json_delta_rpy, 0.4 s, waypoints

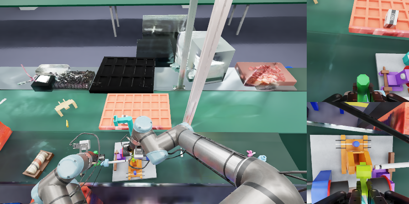R 346 139 121, 6 22 -97, -13 97 21, 12. L 302 336 137, 50 7 -86, 16 -99 2, 20. Camera -59 10 974, 68 4 -73, 5 -100 0

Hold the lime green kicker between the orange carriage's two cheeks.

{"right": {"position": {"x": -0.2, "y": 0.9, "z": -6.8}, "grip": 0.00}, "left": {"position": {"x": 0.3, "y": 0.2, "z": 0.4}, "rotation": {"roll": 0.0, "pitch": 0.5, "yaw": -0.5}, "grip": 0.00}}
